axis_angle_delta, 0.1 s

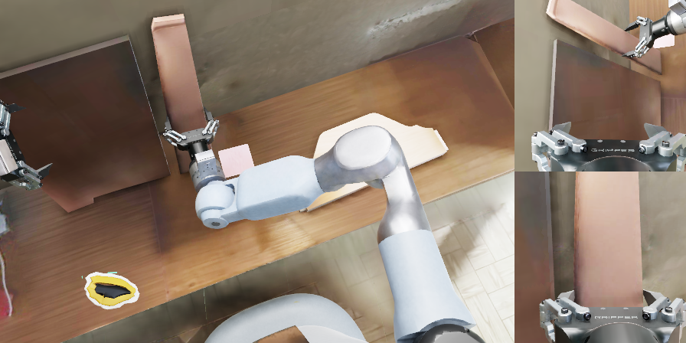R 688 17 246, 97 -1 -25, -4 -99 -11, 95. L 570 272 536, 56 -23 -80, -82 1 -57, 103. Camera 166 12 1183, 30 -11 -95, -35 -94 0

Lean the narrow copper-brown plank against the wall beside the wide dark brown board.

right position: 0.0 0.0 0.1; rotation: -0.12 -0.99 -0.04 0.6; gripper: 10.3
left position: 0.0 0.0 0.0; rotation: 0.73 0.60 0.31 0.1; gripper: 10.3
